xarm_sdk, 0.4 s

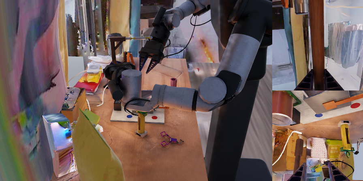R 350 -64 170, 33 67 -67, -90 44 0, 33. L 467 46 257, 33 -93 -14, 94 34 -3, 17. Camera 296 1116 759, 7 -86 -51, -100 -7 0
right.set_servo_cartesian([350.5, -64.1, 170.2, -179.6, 48.1, -115.9])
right.set_gripper_position(272)
left.set_servo_cartesian([466.6, 45.7, 257.4, -169.1, 81.6, 120.7])
left.set_gripper_position(139)

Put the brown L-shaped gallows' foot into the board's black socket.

right.set_servo_cartesian([350.3, -64.0, 170.1, -179.6, 48.1, -115.9])
right.set_gripper_position(278)
left.set_servo_cartesian([462.0, 22.0, 234.4, -179.8, 86.2, 107.3])
left.set_gripper_position(0)
